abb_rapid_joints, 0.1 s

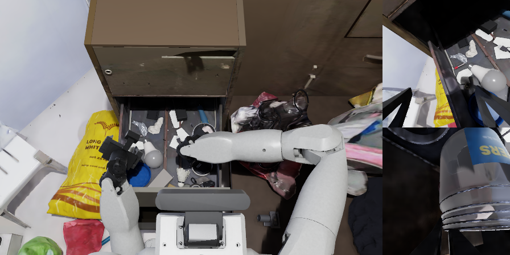R joints -76 -28 110 105 56 -47 99, 512 -71 136, 43 -46 -78, 75 66 2, 9. L joints -14 -5 8 -140 -70 47 69, 445 259 265, 77 2 -64, -32 -85 -42, 89. Camera 24 30 1418, 39 -1 -92, 1 -100 1
T_ROB_R: MoveAbsJ [-76.4,-28.2,110.3,105.3,55.8,-46.9,98.7], vmax, fine, tool0;
T_ROB_R: g_MoveTo 8.6;
T_ROB_L: MoveAbsJ [-13.9,-5.0,7.7,-140.1,-70.3,47.3,68.6], vmax, fine, tool0;
T_ROB_L: g_MoveTo 89.3;

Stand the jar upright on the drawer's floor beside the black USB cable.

T_ROB_R: MoveAbsJ [-76.1,-28.2,110.3,105.1,56.0,-46.3,99.0], vmax, fine, tool0;
T_ROB_R: g_MoveTo 19.7;
T_ROB_L: g_MoveTo 89.2;
